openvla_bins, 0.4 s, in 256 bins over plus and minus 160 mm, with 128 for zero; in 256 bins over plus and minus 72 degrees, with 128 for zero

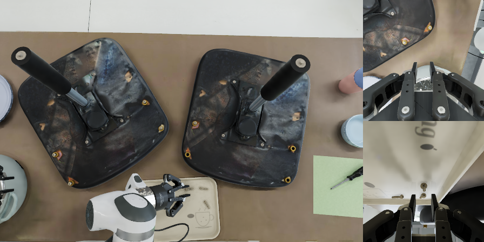R 15 244 810, 70 5 71, -9 -98 15, 27. L -434 158 577, 0 15 99, 6 99 -15, 26. Camera 874, 1 -15 -99

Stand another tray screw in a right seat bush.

128 129 136 128 128 128 77 128 128 128 128 128 128 75
